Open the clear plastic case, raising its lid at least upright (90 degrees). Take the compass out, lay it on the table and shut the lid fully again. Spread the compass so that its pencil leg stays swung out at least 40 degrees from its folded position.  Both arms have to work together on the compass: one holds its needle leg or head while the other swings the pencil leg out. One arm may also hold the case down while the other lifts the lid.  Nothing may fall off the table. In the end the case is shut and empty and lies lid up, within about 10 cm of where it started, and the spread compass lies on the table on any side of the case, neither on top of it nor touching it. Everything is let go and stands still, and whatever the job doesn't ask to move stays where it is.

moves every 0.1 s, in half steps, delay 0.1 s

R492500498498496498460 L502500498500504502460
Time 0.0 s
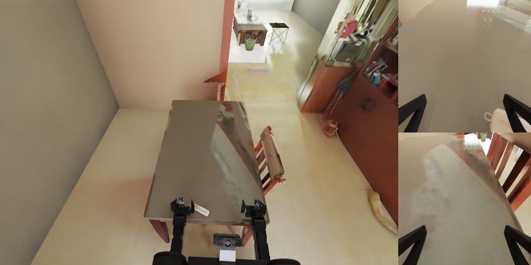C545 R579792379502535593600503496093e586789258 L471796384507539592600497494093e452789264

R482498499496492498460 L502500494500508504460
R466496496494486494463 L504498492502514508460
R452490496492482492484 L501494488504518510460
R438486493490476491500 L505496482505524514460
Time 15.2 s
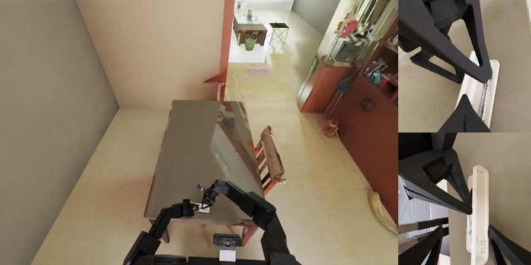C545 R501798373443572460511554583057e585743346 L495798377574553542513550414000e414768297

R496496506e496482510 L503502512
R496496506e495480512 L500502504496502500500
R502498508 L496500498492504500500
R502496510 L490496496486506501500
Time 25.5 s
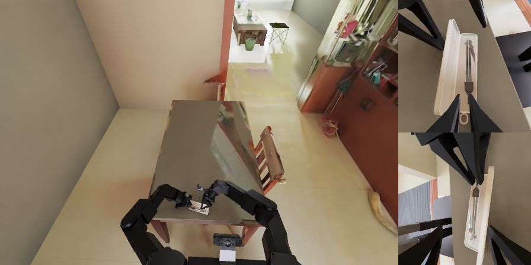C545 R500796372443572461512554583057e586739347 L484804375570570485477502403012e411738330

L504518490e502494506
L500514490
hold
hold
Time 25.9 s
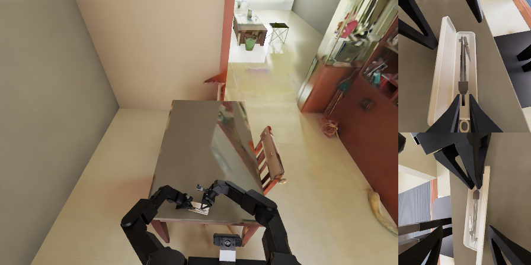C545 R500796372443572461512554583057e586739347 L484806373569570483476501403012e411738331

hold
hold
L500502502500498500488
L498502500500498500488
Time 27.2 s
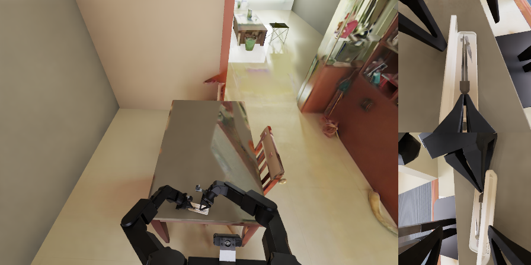C545 R498795369443572460511555583057e586740347 L484805373570570484477501403003e411738331

R506502500 L496480508502500500497e494478508
R506502502 L494476508e490474506
R508504502 L482472505
R508504502 L488470497
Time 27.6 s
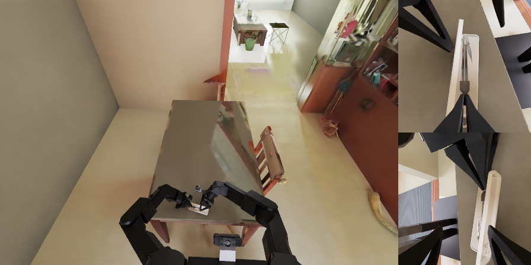C545 R498794369443572460511555583057e587740347 L483802374570570485478501402003e410735331

R508504502 L490472492
R506504502 L492472496
R504502502 L494474498
R504502502 L496476500
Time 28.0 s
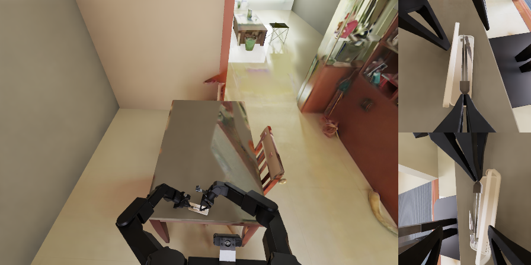C545 R498795369443572460511555583057e587740347 L480799373569570484478500402003e407733330

R504504502 L496482498
R504504502 L496482500e492476504
R506502502 L496478500e492474504
R504502502 L492480498
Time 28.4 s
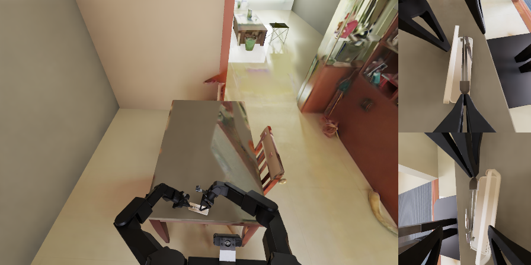C545 R498795369443572460511555583057e587740347 L479797373569570484478500403003e406731330

R504504502 L498488496
R504504502 L502492498
R506504502 L504494500
R506504502 L502494500
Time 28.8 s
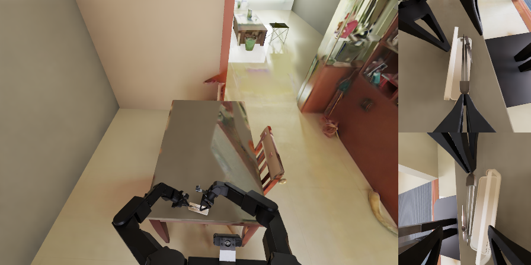C545 R498795369443572461511555583057e587740347 L479795372570570485478501403003e405729330

R506504502 L502494500
R504504502 L502494500
R504502502 L502494500
R504502502 L502494500
R504502502 L502494500
R504502502 L502494500
R504502502 L502494500
R504502502 L502494502
R504502502 L500496502
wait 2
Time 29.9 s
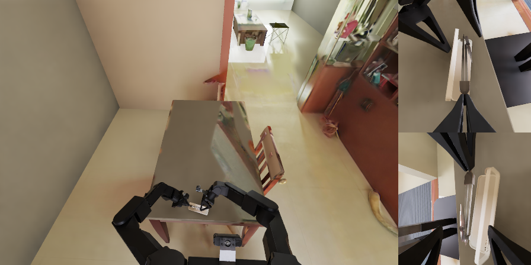C545 R499795369443572461512555583057e587740347 L479795373570570485477501403003e405728330

hold
L488498503
L476494507
R498500500500504500500 L453488518
R496502500500508500500 L437482525
R494502494498512500500 L432478535500490502497
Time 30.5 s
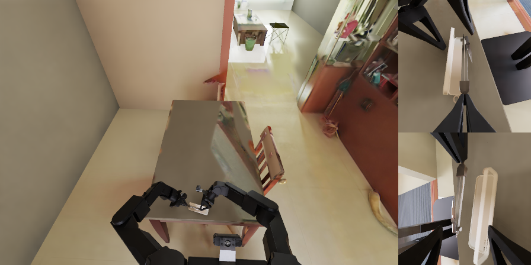C545 R499796370442573463516555582057e588741346 L471792373569570482475500403003e403725329

R490500492498516500500 L438472541500486502497e486460501
R488496491500514502500 L472470547502474502497e490470500
R488494491500512504500 L500474546500466504497
R488492491500508504500 L520480537500464502497
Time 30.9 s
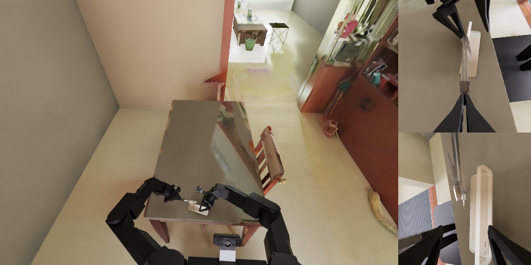C545 R497797369439573469525555580057e590742345 L467786382571570494491501400003e401720329

R492490490 L530478535498464500497
R492490490 L531480525498466502497
R492492492 L535480524500466500497
R491496488 L539478522500470498497
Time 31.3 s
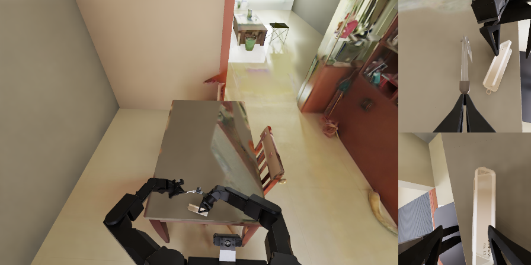C545 R496797366439573469525555580057e591743344 L473780391569570516521501402003e400720327

R491498486 L541480522500472498497
R491500482 L541492518500476498497
R493504482 L543498514502480496497
R493504482 L538504508500488496497
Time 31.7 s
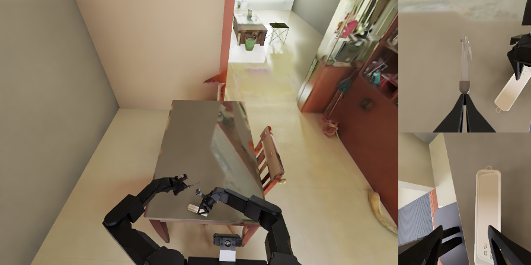C545 R495798363438572470525555580057e592745343 L478778398563571532542503409003e400721327

R493506484 L536508500498496496497
R498494490 L524514497
R502480494 L513520489496498498497
R504472498 L509522488
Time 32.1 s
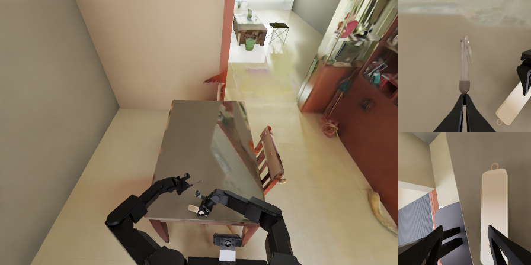C545 R495799362438573470526555580057e593746342 L480779398563570533544502410003e401722328

R502468502 L511516489
R500468504 L510514494
R498466508 L510514492
R499468514 L510514492
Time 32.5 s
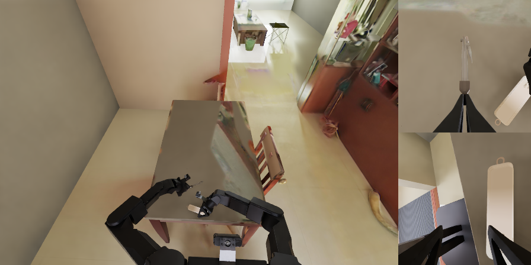C545 R496797360439573468525556579057e594745342 L480781397563571532545501411003e401723327

R499466514 L508512494
R499464514 L510508496
R499466514 L510508496
R497472514e504498500 L508508496
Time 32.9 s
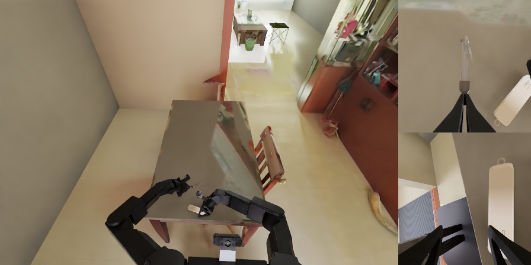C545 R497795360439573469525555579057e595745342 L480781397563570532545501411003e401723327

R497476512e502500500 L510508496
R494480510 L508508496
R494488504 L508508496
R496490504 L510508496
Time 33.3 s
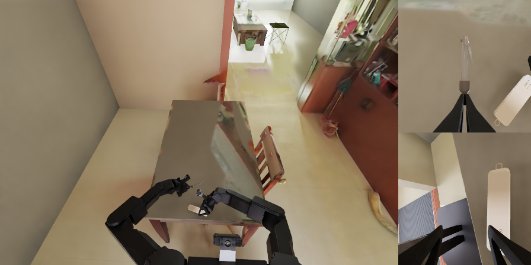C545 R497793361438572469525555579057e596744342 L480781397563570532545501411003e401723327

R496490504 L508508496
R496490504 L510508496
R496490504 L510508496
R496490504 L508508496
R496490504 L508508496
R496494504 L510508496
R498496502 L508508496
R498496502 L510508496
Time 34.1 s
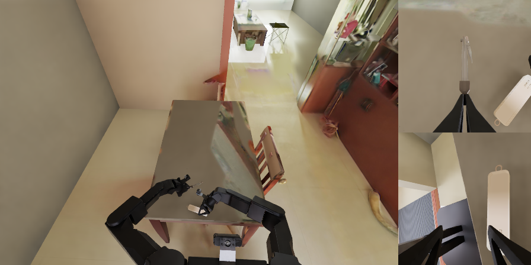C545 R497792362438572469525555579057e596744342 L480781397563570532545501411003e401723327

R498496502 L508508496
R498496502 L508508496
R498496502 L508508496
R498496502 L510508496
R498496502 L508508496
R498496502 L508506496
R498498500 L508504498
L508504498
L508506498
L508504498
L508504498
L508504498
L508504498
L508504498
